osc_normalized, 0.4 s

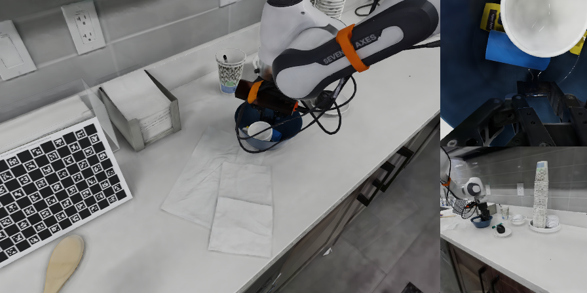R 655 107 31, 7 -12 -99, 90 43 1, 32. Camera 258 602 592, 52 -42 -74, -62 -78 1

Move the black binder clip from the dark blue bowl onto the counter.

[0.000, -0.005, 0.336, 0.000, 0.000, 0.000, 0.99]
